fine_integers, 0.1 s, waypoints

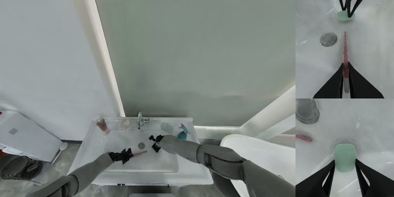R 496 -40 35, 8 7 -99, 71 -71 1, 53. L 428 189 30, 24 -72 -65, -95 -32 1, 11. Base. Camera 159 58 1039, 71 -1 -71, 0 -100 1
49645,-4042,3487,-28715,-11894,-1557,5253,42784,18899,2985,20131,-14347,9221,1074,0,0,0

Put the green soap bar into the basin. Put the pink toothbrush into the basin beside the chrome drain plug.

49609,-4111,3434,-28739,-11869,-1736,3781,42867,18883,3065,20145,-14353,9212,0,-3,7,4
